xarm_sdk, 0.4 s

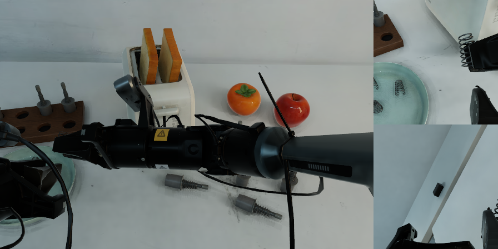R 331 191 175, 15 98 -15, 47 -20 -86, 18. L 283 205 178, 81 -27 -53, -30 -95 2, 17. Camera 19 29 507, 73 -2 -68, -1 -100 2
right.set_servo_cartesian([330.7, 191.3, 174.9, -99.9, -29.5, -3.8])
right.set_gripper_position(150)
left.set_servo_cartesian([282.5, 205.3, 177.9, 177.8, -58.1, -15.8])
left.set_gripper_position(148)

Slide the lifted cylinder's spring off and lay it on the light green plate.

right.set_servo_cartesian([318.4, 190.4, 154.2, -94.9, -46.6, -4.8])
right.set_gripper_position(121)
left.set_servo_cartesian([283.0, 208.1, 193.7, 179.2, -47.1, -16.4])
left.set_gripper_position(240)
